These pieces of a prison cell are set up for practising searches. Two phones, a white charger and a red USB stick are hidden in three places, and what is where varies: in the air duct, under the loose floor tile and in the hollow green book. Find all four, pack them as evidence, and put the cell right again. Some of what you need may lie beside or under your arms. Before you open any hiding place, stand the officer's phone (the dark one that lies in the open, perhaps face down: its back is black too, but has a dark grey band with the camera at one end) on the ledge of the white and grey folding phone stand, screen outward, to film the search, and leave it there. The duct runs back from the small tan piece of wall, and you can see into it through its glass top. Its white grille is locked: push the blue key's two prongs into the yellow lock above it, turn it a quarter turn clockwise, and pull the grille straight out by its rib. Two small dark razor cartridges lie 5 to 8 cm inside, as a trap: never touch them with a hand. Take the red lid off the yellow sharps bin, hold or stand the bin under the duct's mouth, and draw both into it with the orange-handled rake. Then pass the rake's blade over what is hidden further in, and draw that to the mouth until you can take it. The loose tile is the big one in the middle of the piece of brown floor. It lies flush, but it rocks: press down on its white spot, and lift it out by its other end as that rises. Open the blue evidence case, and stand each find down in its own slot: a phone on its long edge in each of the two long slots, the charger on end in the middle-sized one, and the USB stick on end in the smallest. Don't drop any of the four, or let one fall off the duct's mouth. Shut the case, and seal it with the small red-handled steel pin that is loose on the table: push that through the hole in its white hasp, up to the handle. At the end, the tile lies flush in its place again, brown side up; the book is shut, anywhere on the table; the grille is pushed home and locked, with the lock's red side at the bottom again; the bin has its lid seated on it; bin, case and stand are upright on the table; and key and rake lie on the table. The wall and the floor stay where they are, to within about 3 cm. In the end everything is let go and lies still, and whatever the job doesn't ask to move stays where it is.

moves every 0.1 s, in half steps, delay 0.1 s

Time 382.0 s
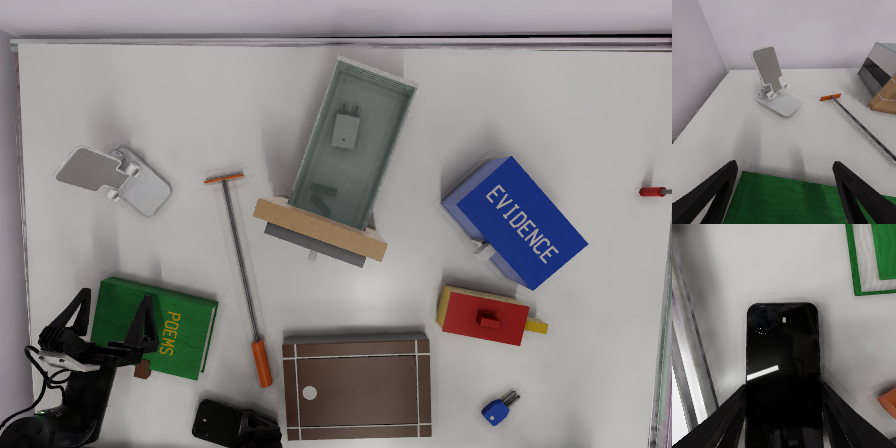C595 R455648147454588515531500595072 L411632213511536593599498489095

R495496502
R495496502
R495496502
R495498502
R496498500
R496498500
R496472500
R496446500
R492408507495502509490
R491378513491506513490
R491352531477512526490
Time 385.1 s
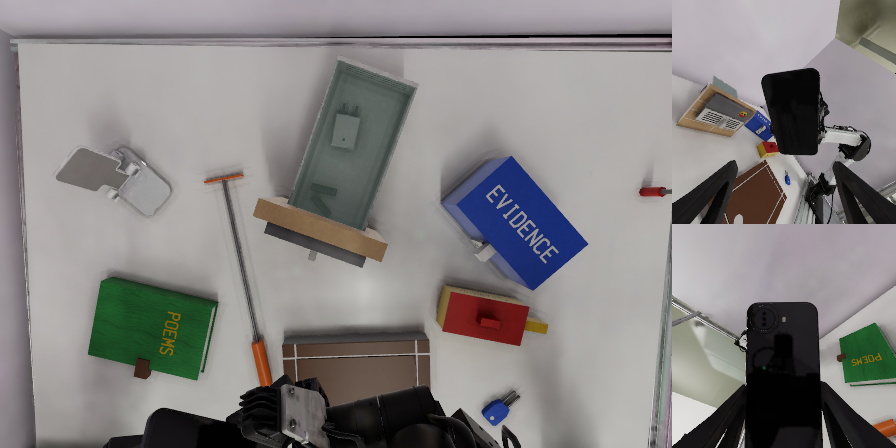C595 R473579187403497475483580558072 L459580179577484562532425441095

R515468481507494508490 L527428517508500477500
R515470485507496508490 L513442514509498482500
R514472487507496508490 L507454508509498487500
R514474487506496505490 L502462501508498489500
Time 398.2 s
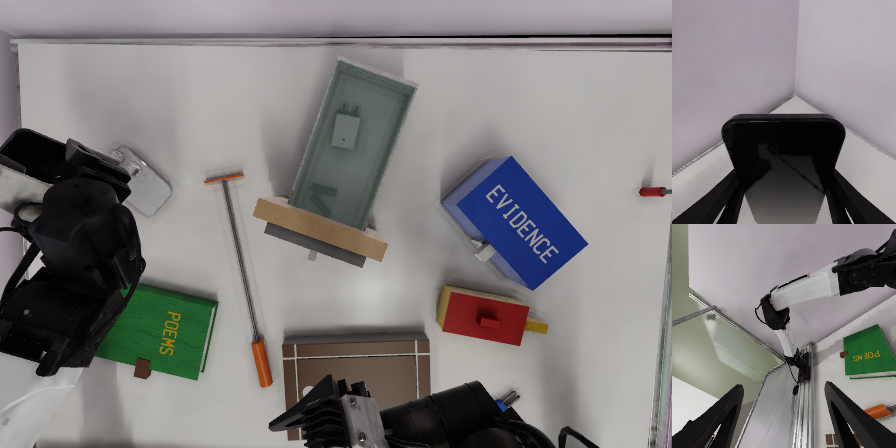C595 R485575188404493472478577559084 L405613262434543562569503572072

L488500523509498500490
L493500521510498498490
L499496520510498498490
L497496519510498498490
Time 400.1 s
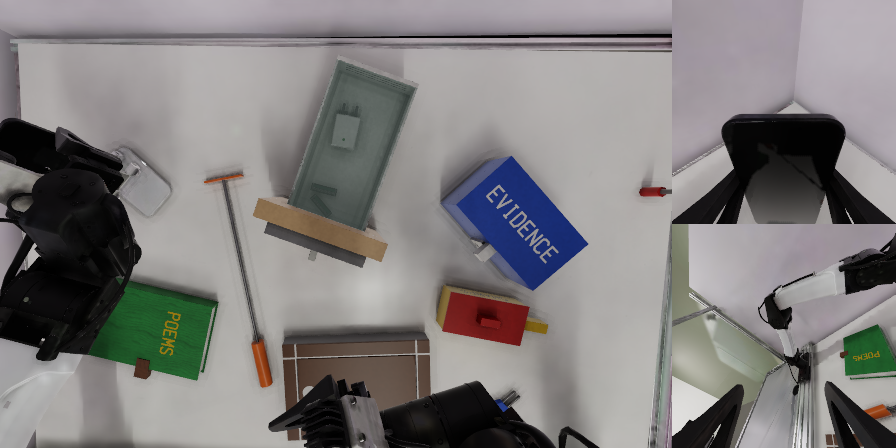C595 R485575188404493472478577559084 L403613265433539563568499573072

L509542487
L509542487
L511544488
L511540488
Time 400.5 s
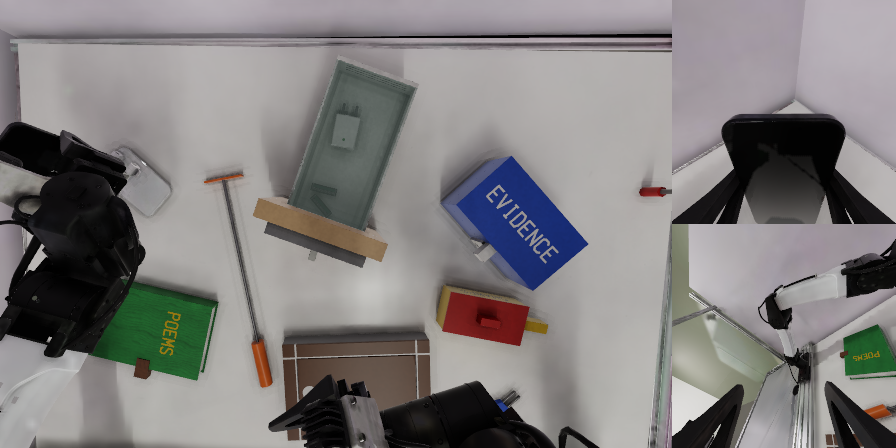C595 R485575188404493472478577559084 L403615264432539562568500574072

L513536489
L513532489
L512528490
L512528490
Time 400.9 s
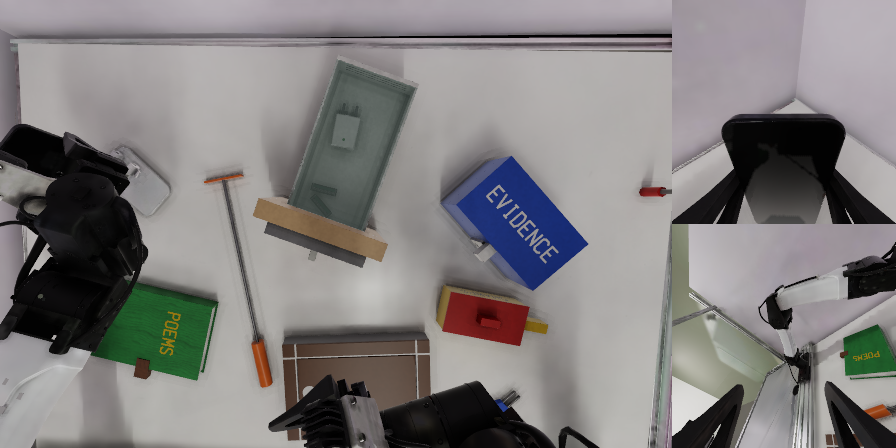C595 R485575188404493472478577559084 L402616264432539562568500574072

L512528490
L512526490
L510518494
L508508497
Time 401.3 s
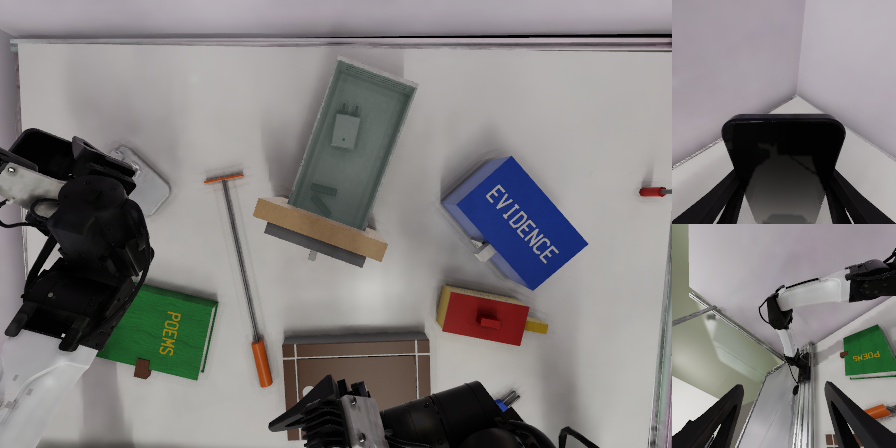C595 R485575188404493472478577559084 L404620263432540562568501573072

hold
hold
hold
R507508504501510494500 L502500501501502498523
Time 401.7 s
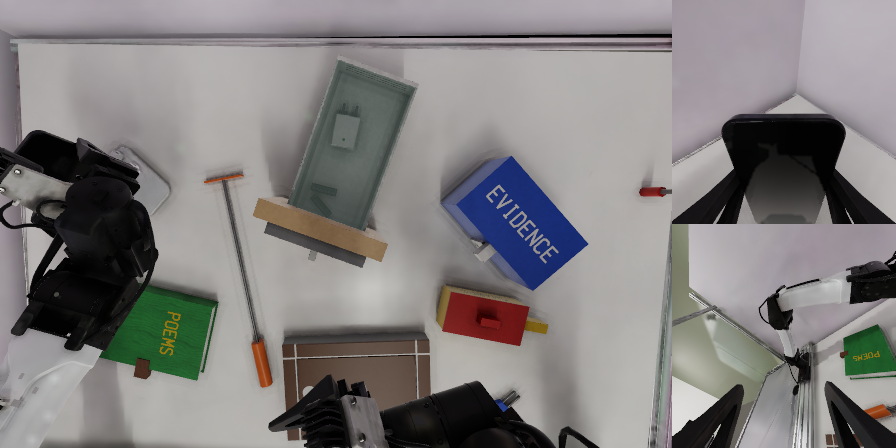C595 R485575188404493472478577559084 L404620263432540562568501574072

R515516510502522488500 L502500501500502500523
R527524517502540479495 L500500500498502499520
R542524519503554472495 L499502497
R547520522507564470493 L515494481
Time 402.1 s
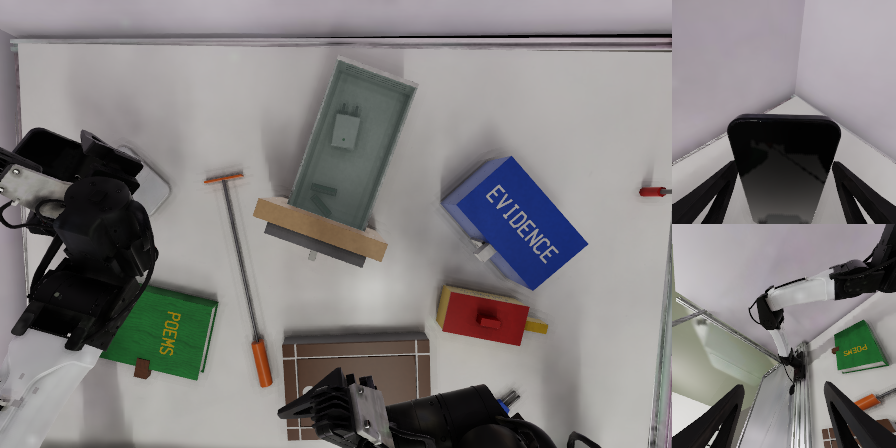C595 R488579189401501484491580559080 L404619263433539563568499574093

R547522527510568467500 L532486465
R543534529508568463494 L545476453
R542546531505570460500 L548460446
R540552523503568459494 L535444455
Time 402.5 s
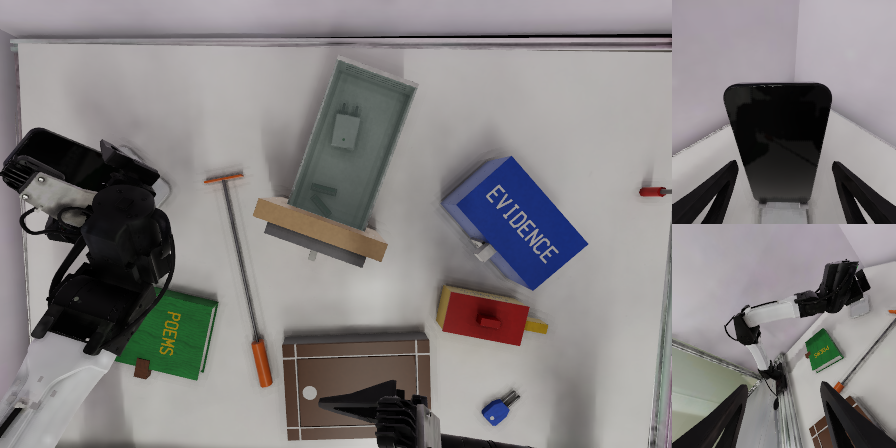C595 R495579194403515517522577560073 L411622259434541563570502572093

R541550517504568457500 L518438462505496498500
R544546519504568457494 L499450472504494500500
R550542521506570458500 L490466479
R555542524505570460494 L488474485
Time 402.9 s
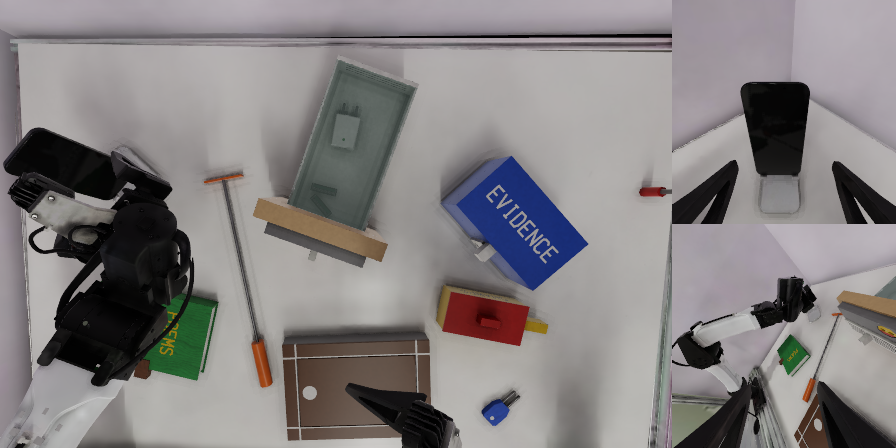C595 R499584196416532544552570548067 L415617256434540563569500572093

R559538526505572460500 L490476488
R563532526507572461494 L490476488
R563522526508572463500 L492476489
R561514530510572464494 L492476489
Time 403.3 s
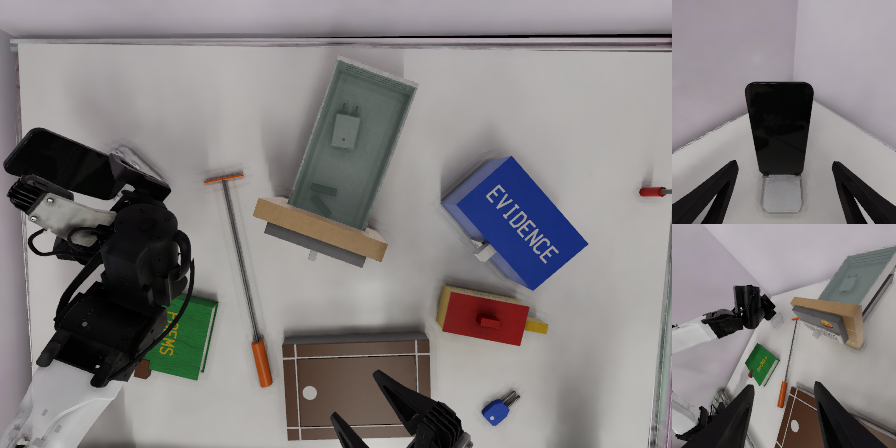C595 R506591199441546567577556530060 L414617255433541563569501573094

R561518530507574465500 L494478495
R561536530506574463493 L496484498
R566552525503574459500 L498498499
R571558524502574458494 L499506502
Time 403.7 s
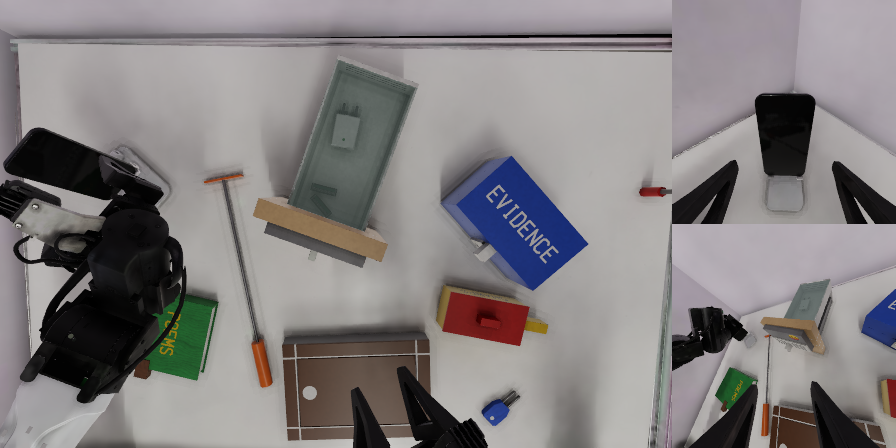C595 R511592203472550582590543504053 L413613254433540563568500573094

R574554523504574457500 L499506502
R578552523506574458494 L499506502
R583556518507572456500 L499506502
R588566517505572455494 L499506502
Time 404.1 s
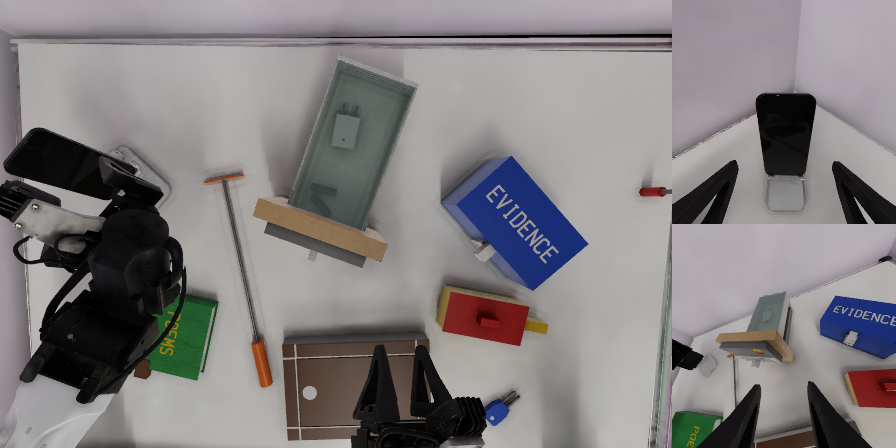C595 R518600209508552585592528474046 L413614254433540562568500573094

R595570518506572454500 L499506502
R602576521506570454494 L499506502
R610580523507568452500 L499506502
R613576525506562454495 L501504503
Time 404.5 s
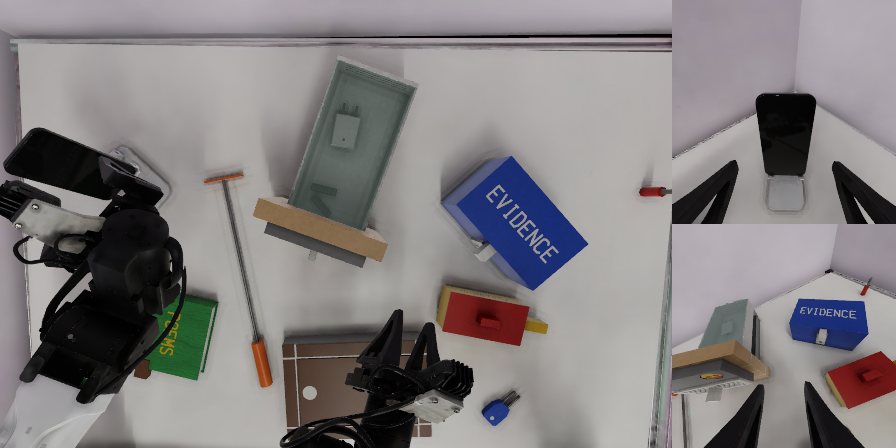C595 R525613214542549577582515445040 L413614254433540562568500573094

R608568522506554454500 L501504503
R595548516505540460500 L501504503
R583532514504526466500 L501504503
R565510509503512472500 L501504503
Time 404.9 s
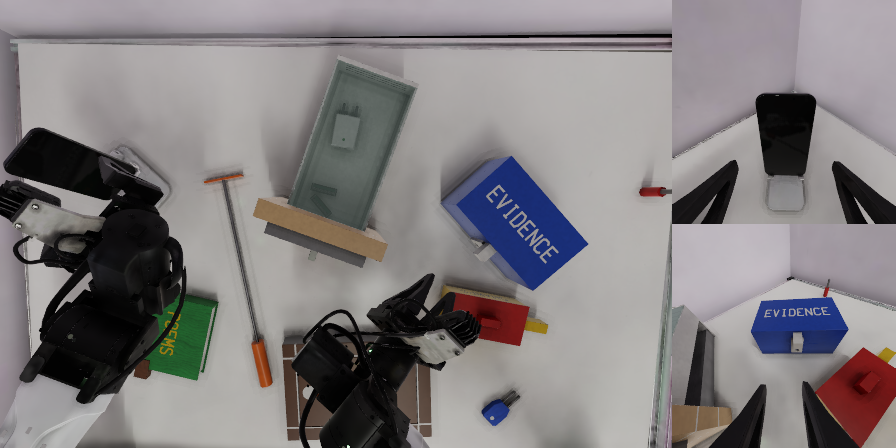C595 R538626219566542563567505426038 L413614254433540562568500573094

R547496513505504478500 L501504503
R532494508504498479500 L502504501
R520494501503496481500 L502504501
R513492498502496483500 L502504501
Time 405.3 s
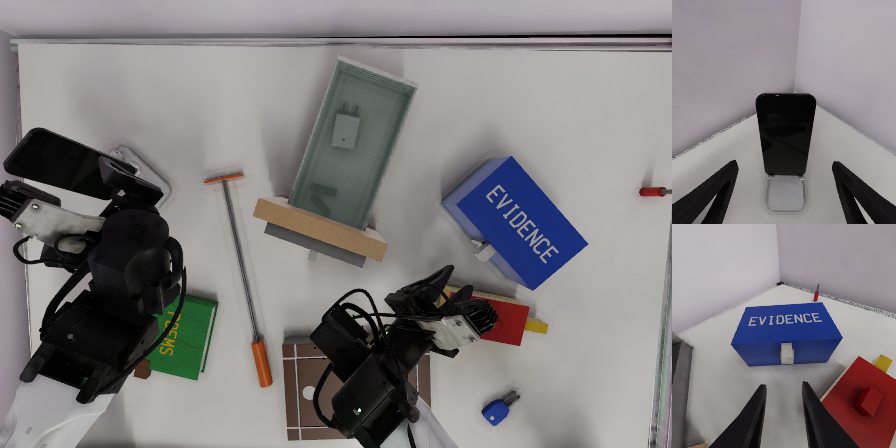C595 R543628221569540560564504424038 L413614254433540562568500573094

R507484499503494486500 L501504503
R508484497501494485500 L501504503
R508484497501494485500 L501504503
R508484497500496487500 L501504503
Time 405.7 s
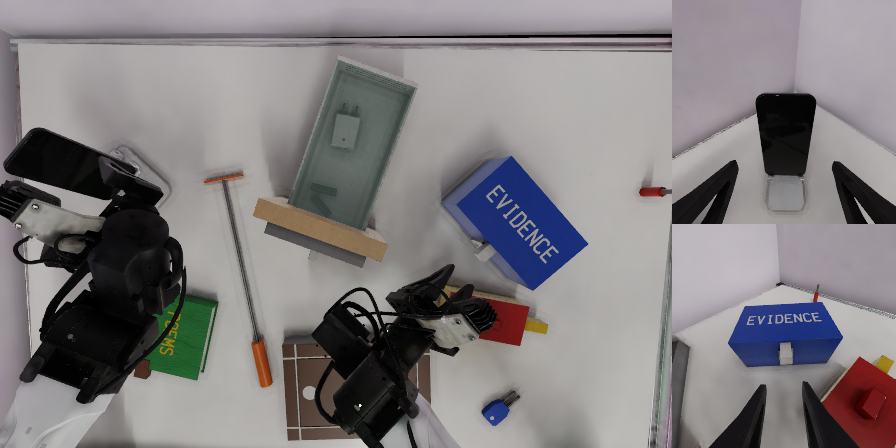C595 R543628221570538561565503424038 L413614254433540562568500573094

R505482498501496489500 L501504503
R504484497501498494500
R504488497
R504492497
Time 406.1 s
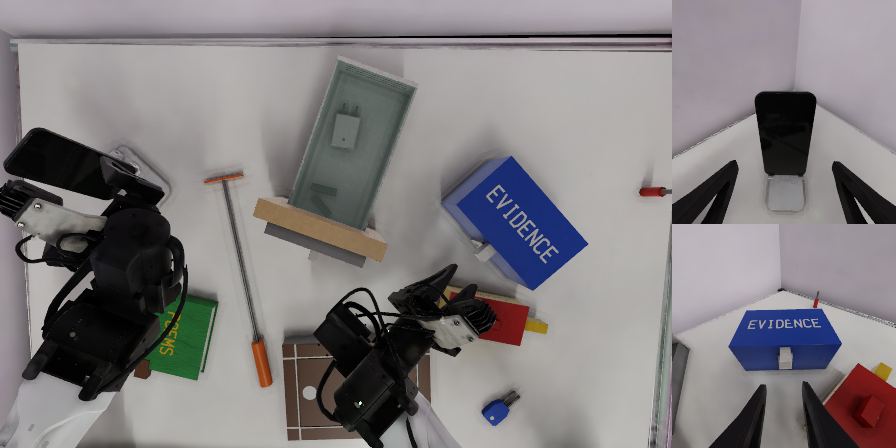C595 R544627221570534562566501425038 L413614254433540562568501573094

R504494497
R501494498
R500494500
R498494499
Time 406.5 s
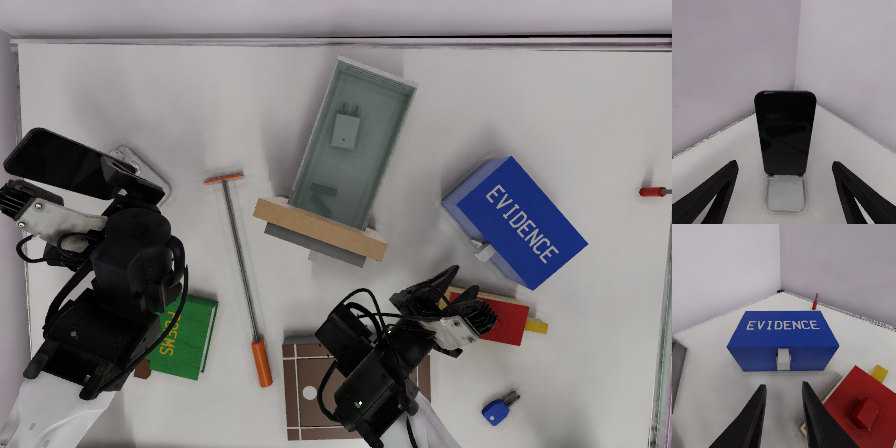C595 R544626221571534562566500425038 L413614254433540562568501573094

hold
hold
hold
hold
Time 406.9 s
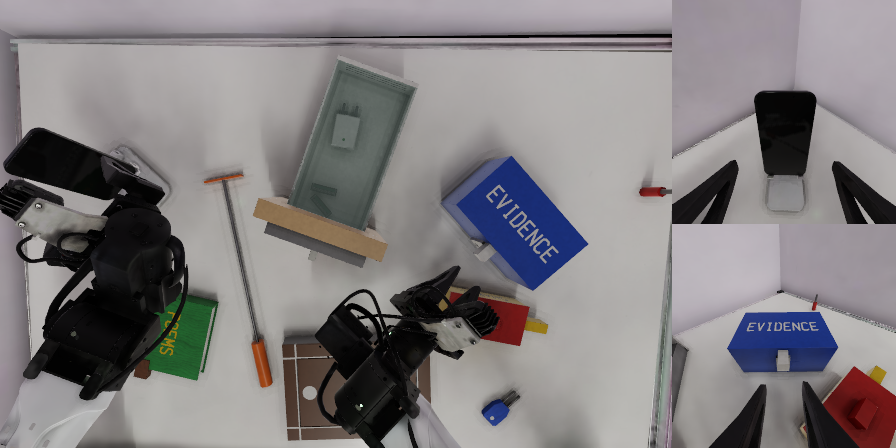C595 R544626221571534562566500425038 L414614254433540562568500573094

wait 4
R513512514
R524520524
R529526531
R530528534
R524526533
R514524525
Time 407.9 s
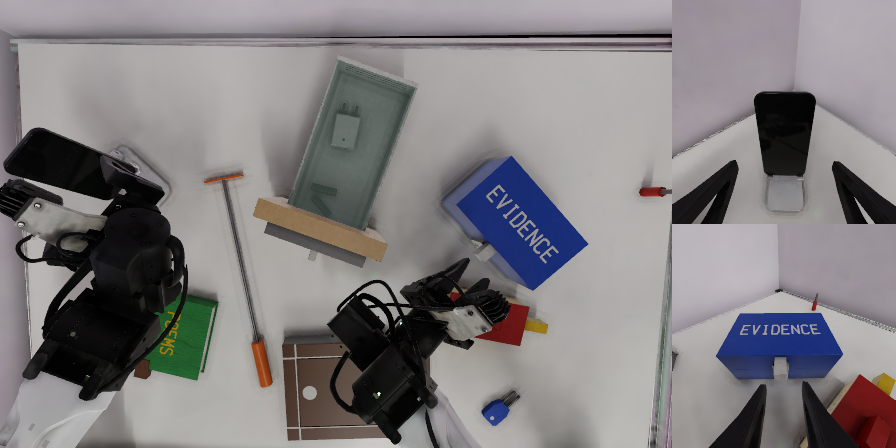C595 R549629224571535561565499424038 L414614254433540562568500573094

R509520523
R508516520
R510514519
R513514518
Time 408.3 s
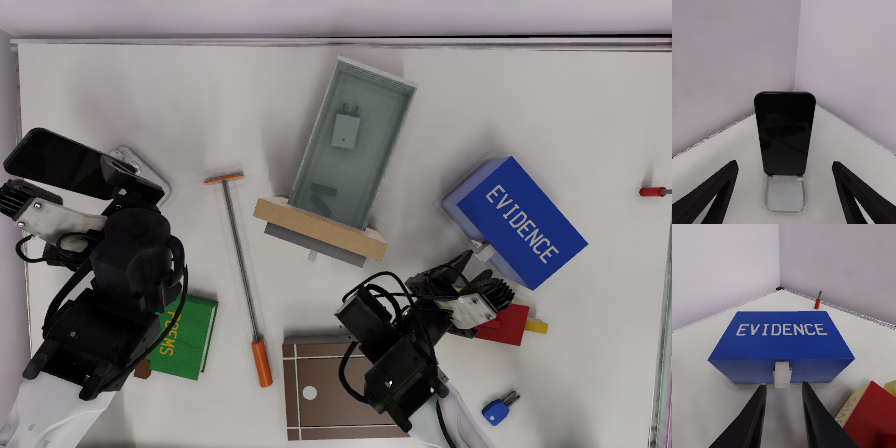C595 R551631226570536561566499425038 L414614254433540562568500573094

R513512518
R509510514
R505506512
R503504508504498500495
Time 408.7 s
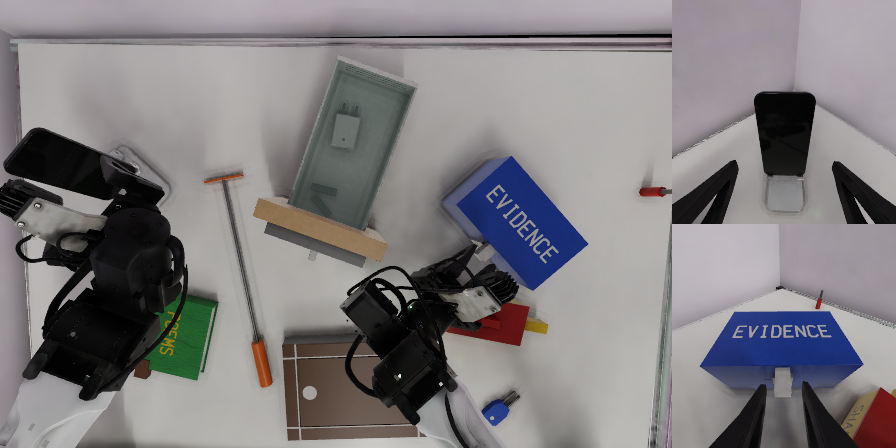C595 R552632228570536562566500425038 L414614254433540562568500573094

R502504505504500500495
R503504504504500500494
R503504504504500500494
R503504504504500500494
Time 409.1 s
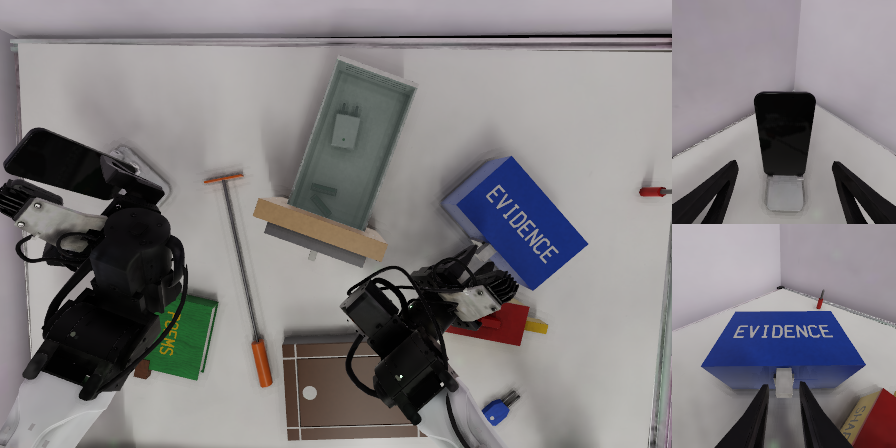C595 R552632228570536562566500425030 L414614254433540562568500573094

R504502505503500499494
R503498504503500499494
R503496504501500498494
R502496501501500498494
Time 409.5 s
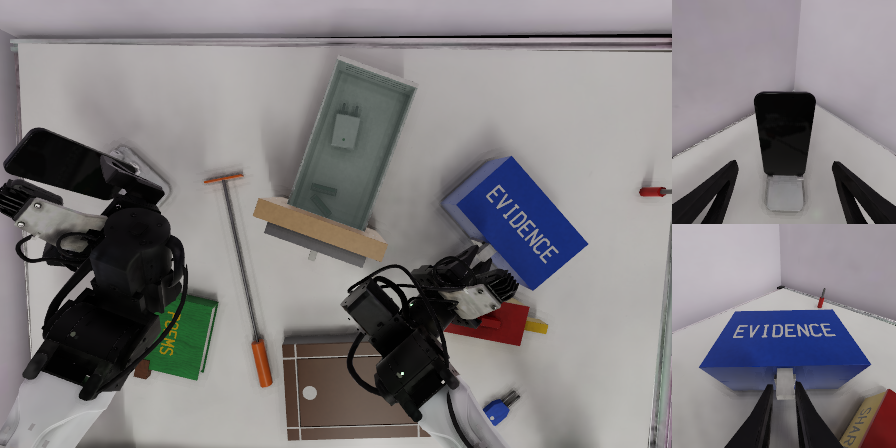C595 R552633228570535562566502425022 L414614254433540562568500573094

R501498498499500497494
R501498498499500497494
R498498499500500500494
R497498501502500501494
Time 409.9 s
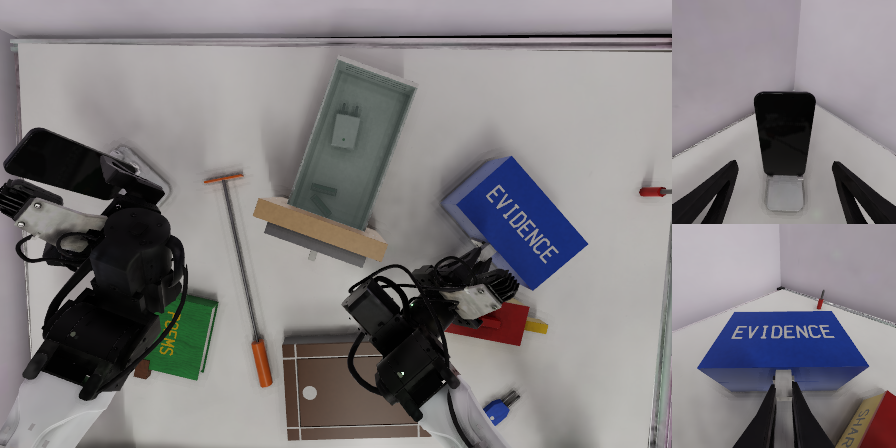C595 R552633228570535562566500425016 L414614254433540562568500573094

R497498501502500501495
R497498501502500501495
R497498501502500501507
hold
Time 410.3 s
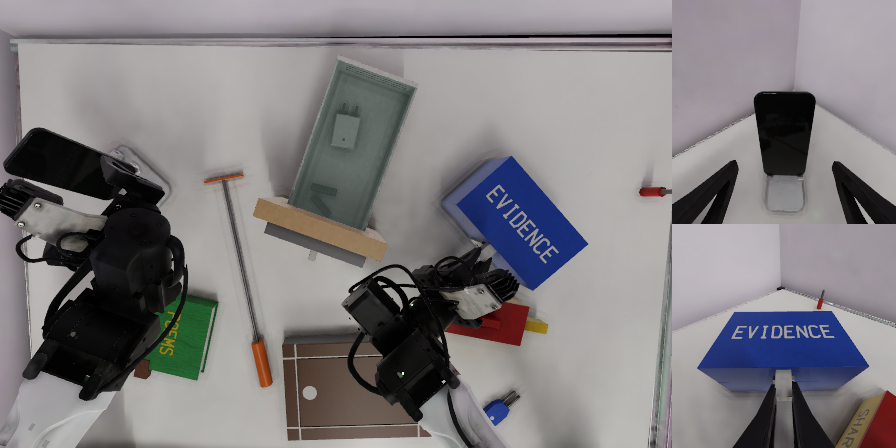C595 R552633228570535562566500425016 L414614254433540563568500573094

hold
hold
R503474504498500504509
R509448509495500506500
R521418520492500511500
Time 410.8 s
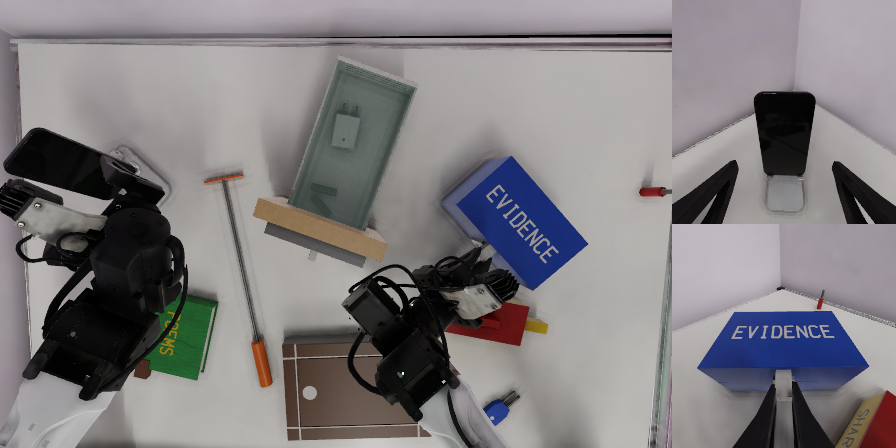C595 R553632228570535562566500425016 L414614254433540563568500573094

R535390532488500514500
R550386546486500518500
R561396556484500519500
R563428560482498518500
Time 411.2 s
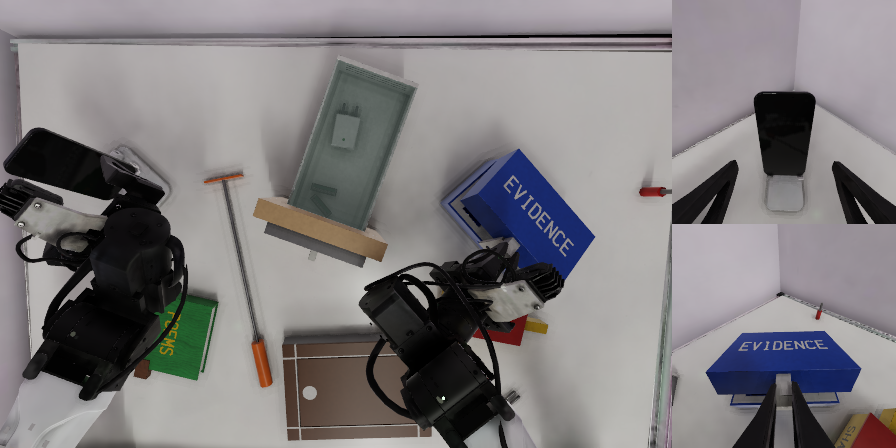C595 R559616234568542560565502424017 L414614254433540563568500573094

R563454560481496515500
R551476549483494511500
R552488552482494513500
R558498557482494513500
